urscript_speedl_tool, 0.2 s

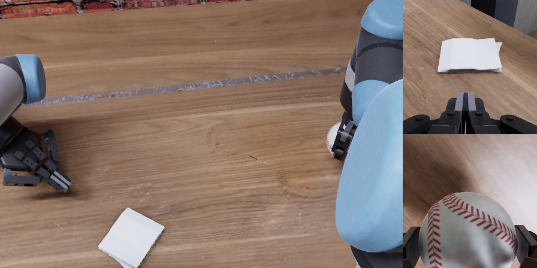R 265 809 564, 0 100 -1, -51 -1 -86, 71. L -248 830 487, 76 45 -46, -51 -1 -86, 1. Camera 888, 0 81 58, 100 0 0

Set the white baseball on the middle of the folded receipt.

speedl(in_tool([-0.139, 0.188, -0.019, 0.00, 0.00, 0.00]), a=5) # right
rq_move(81) # right
speedl(in_tool([0.000, 0.000, 0.000, 0.00, 0.00, 0.00]), a=5) # left
rq_move(255) # left
